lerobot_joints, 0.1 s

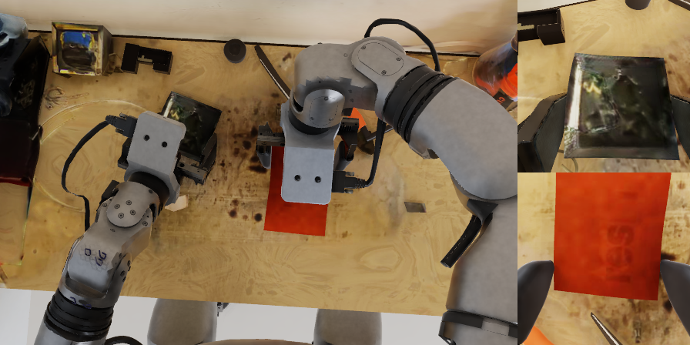R joints -89 -32 98 30 11 -47 72, 215 -44 37, -42 4 -90, 7 100 1, 75. L joints -2 23 -11 -30 -22 52 4, 259 101 16, 72 -28 -63, -35 -94 1, 70. Camera 158 -1 699, 7 1 -100, 0 -100 -1
{"right_j1.pos": -89.1, "right_j2.pos": -32.4, "right_j3.pos": 97.9, "right_j4.pos": 30.2, "right_j5.pos": 10.6, "right_j6.pos": -47.1, "right_j7.pos": 72.4, "right_grip.pos": 92, "left_j1.pos": -1.6, "left_j2.pos": 23.2, "left_j3.pos": -11.3, "left_j4.pos": -29.8, "left_j5.pos": -21.7, "left_j6.pos": 52.4, "left_j7.pos": 3.6, "left_grip.pos": 86}

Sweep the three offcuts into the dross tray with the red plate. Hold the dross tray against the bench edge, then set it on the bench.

{"right_j1.pos": -87.0, "right_j2.pos": -34.0, "right_j3.pos": 97.6, "right_j4.pos": 32.7, "right_j5.pos": 18.6, "right_j6.pos": -42.7, "right_j7.pos": 74.1, "right_grip.pos": 42, "left_j1.pos": 0.6, "left_j2.pos": 23.4, "left_j3.pos": -8.8, "left_j4.pos": -36.8, "left_j5.pos": -23.3, "left_j6.pos": 55.5, "left_j7.pos": 4.9, "left_grip.pos": 36}
